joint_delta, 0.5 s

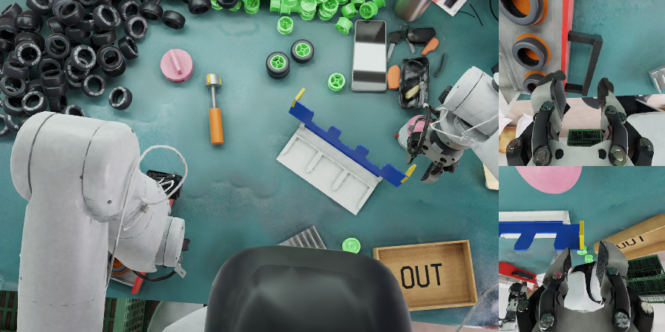R joints -4 -40 -10 -78 28 57 68, 393 -279 127, -24 15 -96, -52 -85 0, 34. L joints 148 93 -102 -126 -93 9 15, 218 198 86, 4 3 -100, -9 -99 -3, 39. Camera 167 31 1299, 17 1 -99, 7 -100 0

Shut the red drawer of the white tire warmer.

R500500500500500500500499 L542534514545583480475499
